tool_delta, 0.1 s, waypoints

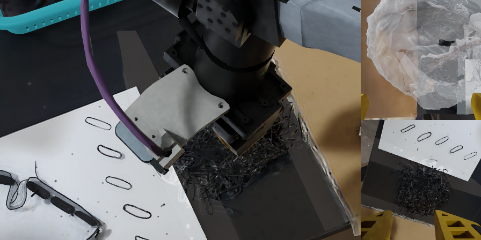R 29 740 315, -12 99 -6, -69 -4 72, 36. L -452 580 176, -19 87 46, 92 0 39, 93. Camera 889, 0 92 39, 100 0 0

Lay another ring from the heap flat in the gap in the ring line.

R487472484502506510499 L500500500
